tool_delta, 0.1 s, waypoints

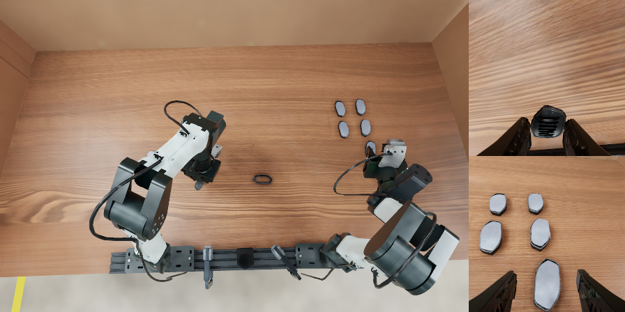R 413 830 294, 10 43 90, 99 -8 -8, 50. L -135 839 209, -13 95 -28, 93 2 -36, 22. Camera 903, -4 95 32, 100 4 0

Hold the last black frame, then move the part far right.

R492433480532501482501 L553481474483506443496
